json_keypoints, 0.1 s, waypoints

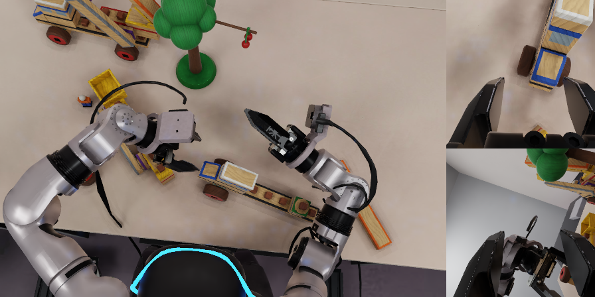R 336 -59 207, 51 81 29, 38 9 -92, 48. L 283 38 122, -5 -71 -70, -100 0 8, 54. Camera 75 -31 917, 27 2 -96, 9 -100 0
{"right": {"points": [275.7, -155.9, 172.1, 323.2, -61.8, 238.8, 349.4, -55.3, 176.1]}, "left": {"points": [289.0, 122.8, 206.8, 246.3, 37.5, 125.2, 319.6, 37.8, 119.6]}}

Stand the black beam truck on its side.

{"right": {"points": [274.9, -155.4, 172.3, 323.2, -61.5, 239.1, 349.5, -55.3, 175.6]}, "left": {"points": [288.8, 118.0, 207.3, 244.2, 33.9, 125.6, 317.1, 31.5, 120.9]}}
